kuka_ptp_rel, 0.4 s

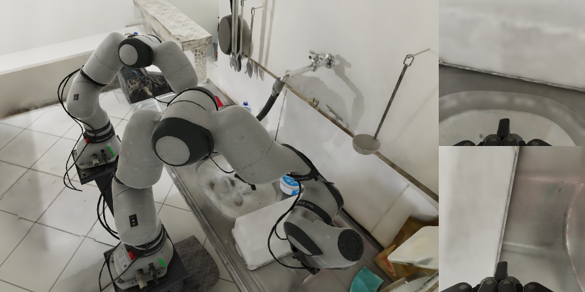R joints -12 19 -32 -126 34 125 -71, 402 -596 107, 7 35 -93, 5 -94 -35, 0. L joints -21 43 -31 -105 -44 166 86, 457 -278 81, -3 -63 -77, -100 -5 7, 0. Camera -22 -827 1052, 35 61 -71, 86 -51 -1

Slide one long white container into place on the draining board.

R: PTP_REL {A1 -1.25, A2 1.97, A3 1.65, A4 0.72, A5 2.75, A6 -1.12, A7 -1.28}
R: GRIP(0.0)
L: PTP_REL {A1 1.61, A2 5.10, A3 -4.92, A4 3.19, A5 -3.64, A6 2.47, A7 -0.69}
